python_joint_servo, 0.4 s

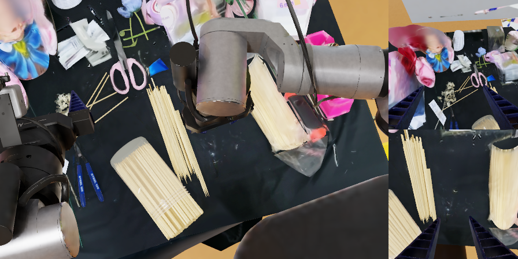R joints -63 -29 59 -89 -61 91 -23, 336 -54 89, 0 1 -100, 0 -100 -1, 50. L joints -8 8 8 -138 15 84 92, 437 216 244, 80 -13 -58, -15 -99 3, 103. Camera 155 60 1009, 20 -7 -98, -35 -94 0
right.servo_j([-1.100, -0.509, 1.033, -1.556, -1.073, 1.585, -0.394])
right.gripper.move(0.050)
left.servo_j([-0.134, 0.136, 0.133, -2.407, 0.266, 1.461, 1.601])
left.gripper.move(0.103)

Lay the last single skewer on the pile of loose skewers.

right.servo_j([-1.124, -0.590, 1.052, -1.636, -1.139, 1.592, -0.364])
